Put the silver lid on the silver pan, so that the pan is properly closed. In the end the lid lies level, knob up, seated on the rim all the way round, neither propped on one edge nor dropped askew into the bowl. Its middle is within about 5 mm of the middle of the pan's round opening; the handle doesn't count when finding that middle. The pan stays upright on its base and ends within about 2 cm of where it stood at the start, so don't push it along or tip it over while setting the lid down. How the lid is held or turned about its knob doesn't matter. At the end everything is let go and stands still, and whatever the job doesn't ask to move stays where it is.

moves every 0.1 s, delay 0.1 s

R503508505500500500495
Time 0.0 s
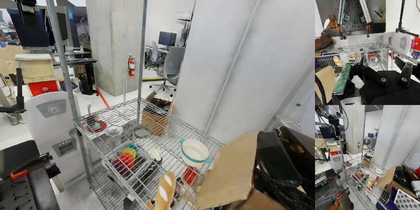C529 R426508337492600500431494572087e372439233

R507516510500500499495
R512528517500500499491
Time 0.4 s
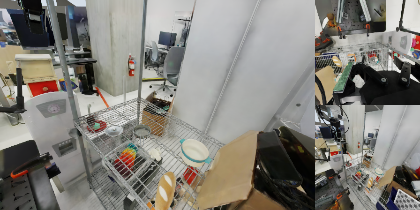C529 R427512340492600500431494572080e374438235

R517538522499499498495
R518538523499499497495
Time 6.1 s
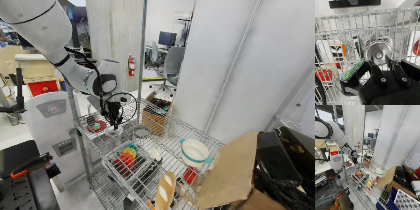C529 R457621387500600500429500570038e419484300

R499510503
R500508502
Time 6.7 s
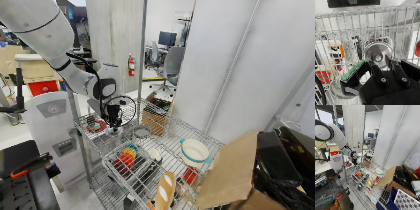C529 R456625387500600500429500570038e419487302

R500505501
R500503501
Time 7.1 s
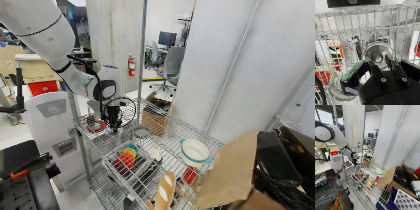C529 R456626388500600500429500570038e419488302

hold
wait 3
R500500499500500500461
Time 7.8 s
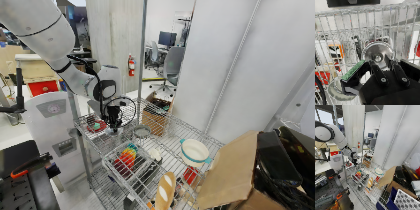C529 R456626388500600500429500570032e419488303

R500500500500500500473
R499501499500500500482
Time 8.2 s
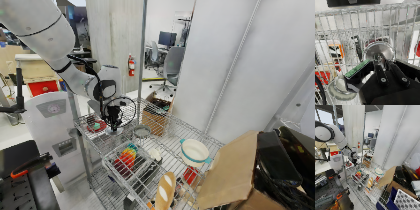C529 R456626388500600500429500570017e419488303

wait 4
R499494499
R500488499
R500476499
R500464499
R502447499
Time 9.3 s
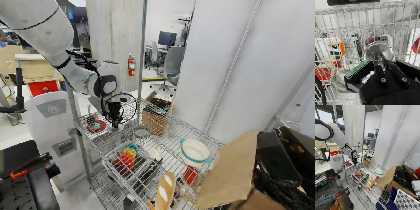C529 R458620390502600502429500570017e418485301

R515422492498500502490
R525434492498500503490
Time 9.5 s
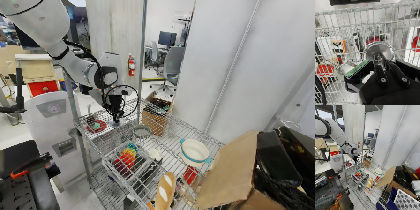C529 R460610391503600502429501570017e417481299

R532448493498500504490
R535462497499499504490
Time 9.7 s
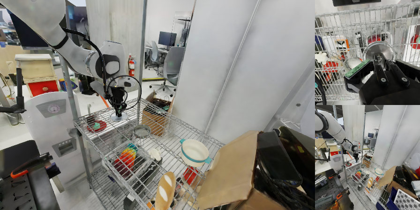C529 R464601390504600501430502571017e417477297

R538477501500498505490
R539486504500498505490
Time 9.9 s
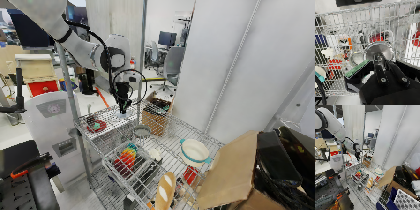C529 R470595389504600500430503572017e418476295

R538493507500497505490
R530497508500497505490
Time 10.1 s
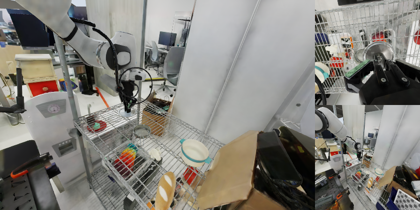C529 R476593389504600499430503572017e420477295

R525500509501497505490
R521500509501498505490
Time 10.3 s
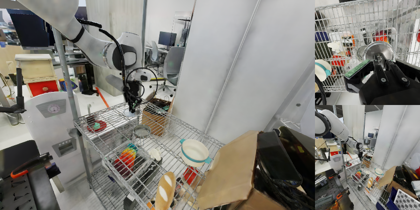C529 R481593389504600499430504572017e422480296

R519499508501498505490
R517498507501498505490
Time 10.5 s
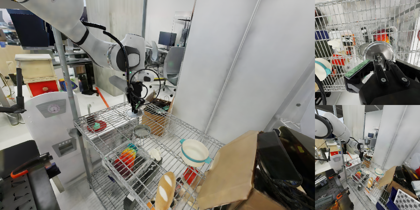C529 R484594390504600499430504572017e424483296

R514497506501497505490
R509496505501497505490
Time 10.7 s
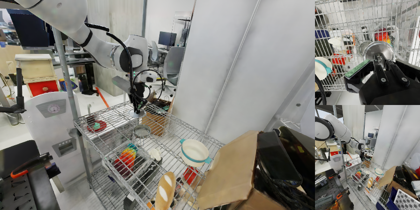C529 R487595391504600499431504572017e425485297

R508496504501497505490
R507495504501498505490
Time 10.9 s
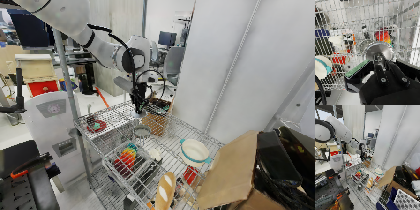C529 R489595391504600499430504572017e425487298

R508495503501498505490
R509496503501498505490
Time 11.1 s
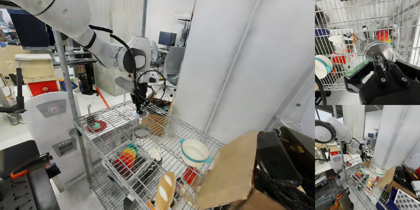C529 R490595392504600499430504572017e426488298

R507496503501497505490
R504496502501497505490
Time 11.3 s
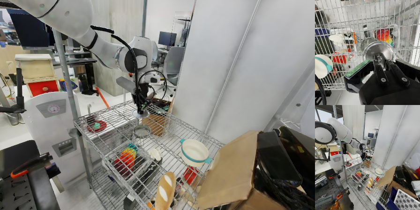C529 R491595392504600499430504572017e426490298

R501495502501497505490
R500495502501498505490
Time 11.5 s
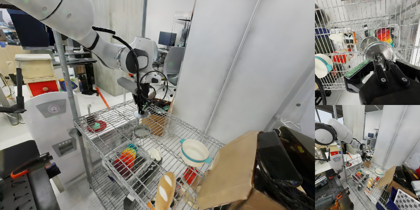C529 R492596392504600499430504572017e427491298

R499494501501498505490
R499494501501498505490
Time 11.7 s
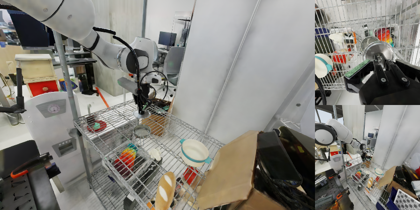C529 R492596392504600499430503571017e427491298

R499494501501498504490
R500496501501498502490
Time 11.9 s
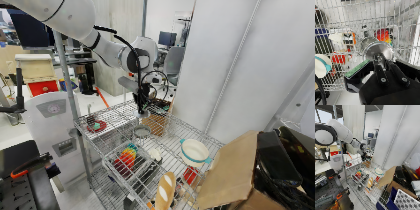C529 R492595392502600499430502571017e427491298

hold
hold
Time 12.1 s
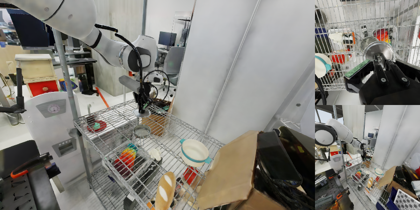C529 R492594392501600499429501570017e427492298

R498502500
R498501500
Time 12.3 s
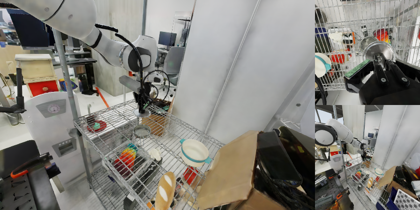C529 R492594392500600499428501570017e427492298

hold
hold
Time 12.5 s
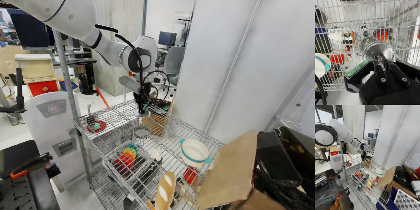C529 R492594392500600499428501570017e428492298

hold
hold
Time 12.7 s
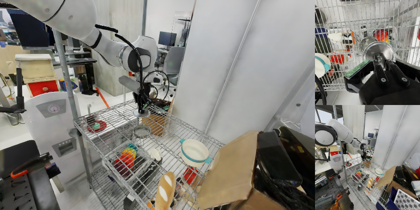C529 R492594392500600499428500570017e428492298

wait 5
R502508496
R504518493
R507531489
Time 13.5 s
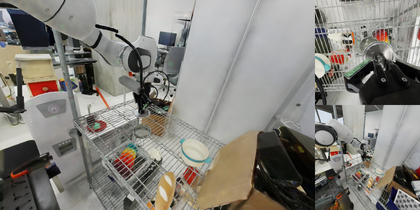C529 R492595392500600499429500570017e428492298

R509541488
R509538490
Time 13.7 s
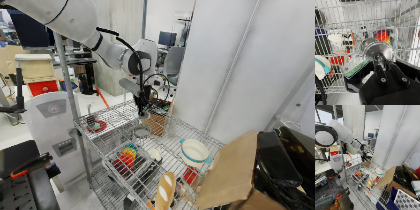C529 R492597391499600499429500570017e428492298

R508536492
R507531495
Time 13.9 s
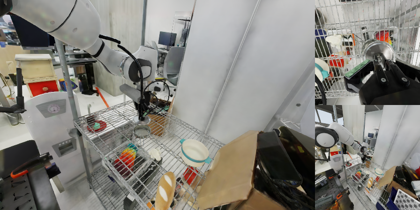C529 R493604388499600499429500571017e430495298

R507526497
R506519498
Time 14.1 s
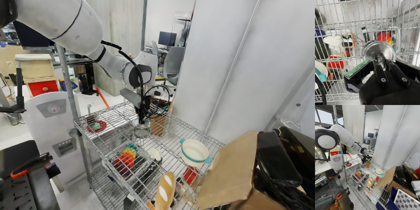C529 R494609388498600499429499571017e430497298

R506517499
R506515499
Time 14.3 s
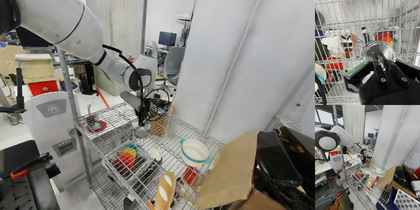C529 R494611387498600500429499571017e431498298

R506514500
R507514500
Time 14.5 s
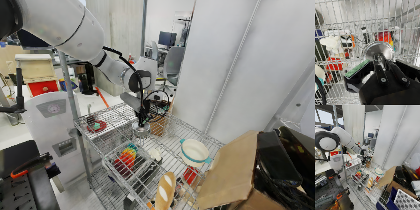C529 R494613387498600500429499571017e431499298

R507513500
R508513500
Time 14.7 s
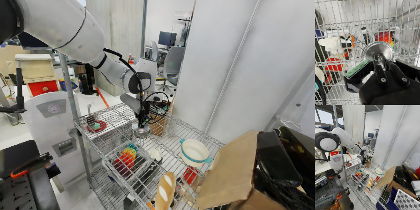C529 R494614387498600500429499571017e431499298

R508513501
R508511501
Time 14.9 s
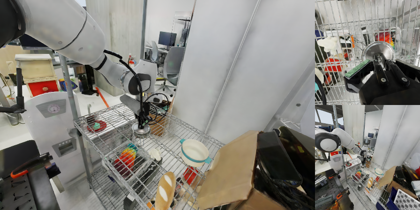C529 R493616386498600500429499571017e431500298

R508509502
R508506502
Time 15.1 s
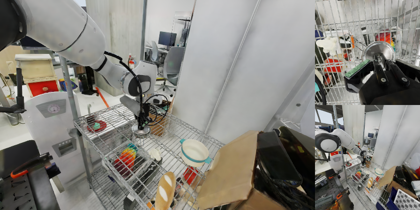C529 R493617386498600500429499571017e431501299

R508505502
R508504502
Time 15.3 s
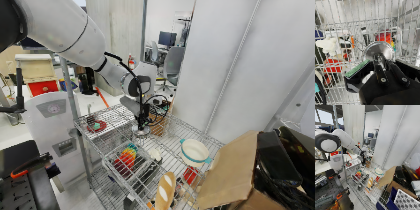C529 R493617386498600500429499571017e431501299

R508504502
R508504502
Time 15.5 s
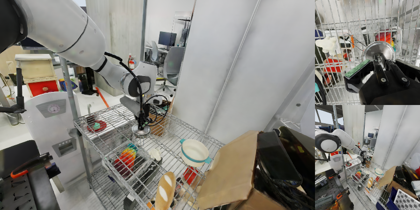C529 R494617386498600500429499571017e432501299

R506503501
R503502501
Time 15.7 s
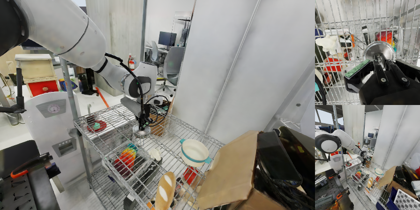C529 R495618386499600500429499570017e432502299

hold
hold
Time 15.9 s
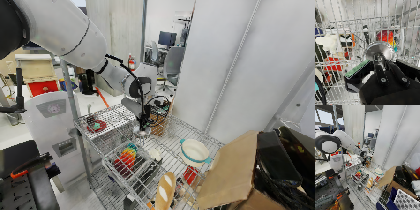C529 R496619387500600500429500570017e432503299

hold
hold
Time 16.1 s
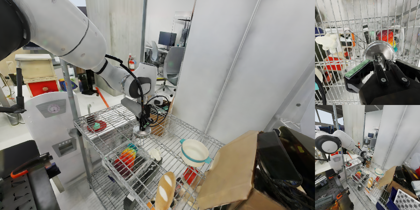C529 R496619387500600500428500570017e431503299

hold
hold
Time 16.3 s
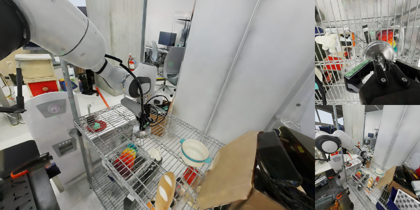C529 R496618387501600500428501570017e431503299

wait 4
R499500499
R499502499
R499502499
R499502499
R499502499500501501520
R499503499500501501520
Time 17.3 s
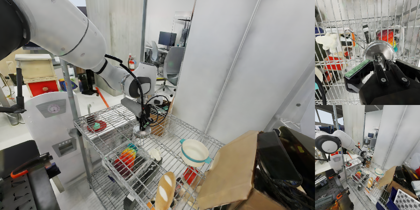C529 R496618387501600500428501570017e431503299

R499502499500501501520
R499502499500501501513
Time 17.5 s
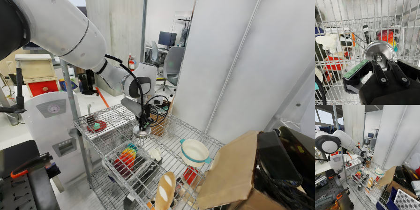C529 R496619387501600500428501570029e431503299

hold
hold
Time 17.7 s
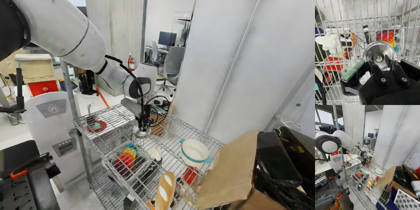C529 R496619387500600500428501570037e431503299

hold
hold
